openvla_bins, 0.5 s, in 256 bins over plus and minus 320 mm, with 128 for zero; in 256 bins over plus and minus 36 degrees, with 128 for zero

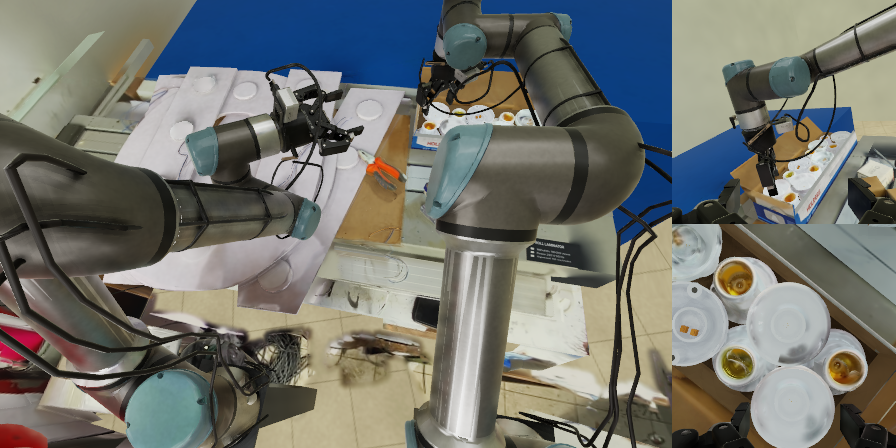R 286 -331 918, 8 47 88, -89 43 -14, 76. L 33 -230 663, 86 -36 36, 45 86 -22, 88. Camera 752, -8 -46 -89

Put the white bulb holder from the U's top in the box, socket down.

128 126 123 128 128 128 254 128 128 128 128 128 128 255
